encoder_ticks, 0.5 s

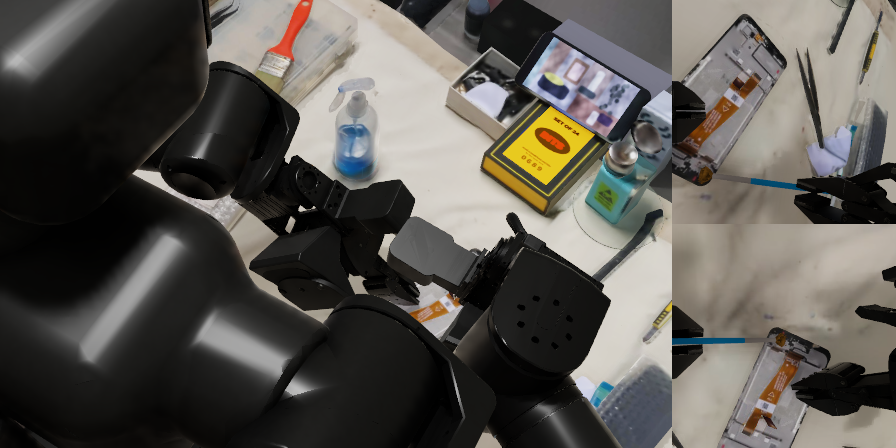R joints 22 -68 15 -152 28 61 79, 230 -262 76, 0 14 -99, 100 -3 0, 5. L joints -30 21 -70 -117 36 61 -3, 281 -158 22, 12 -70 -70, -98 -17 0, 0. Camera -123 -300 952, 42 24 -87, 50 -86 0
2301,1277,2215,315,2362,2745,2945,5,1706,2289,1253,713,2459,2741,2014,0

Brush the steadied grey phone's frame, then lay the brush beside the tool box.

2301,1288,2202,368,2341,2696,2930,0,1706,2289,1253,713,2459,2741,2014,0
